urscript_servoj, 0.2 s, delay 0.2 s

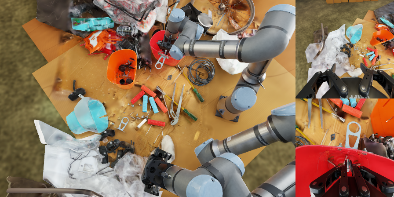R joints -103 -104 -113 -50 100 -106, 493 -427 95, 8 15 -99, 100 4 8, 14. L joints -45 -53 -111 -85 70 43, 375 270 434, 49 0 -87, -4 -100 -2, 88. Camera 380 249 1213, 10 -29 -95, -95 -32 0
servoj([-1.7993, -1.8229, -1.9704, -0.8779, 1.7385, -1.8520]) # right
rq_move(215) # right
servoj([-0.7888, -0.9172, -1.9373, -1.4840, 1.2208, 0.7451]) # left
rq_move(0) # left

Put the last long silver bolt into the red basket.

servoj([-1.8127, -1.8762, -2.0483, -0.7528, 1.7266, -1.8469]) # right
rq_move(255) # right
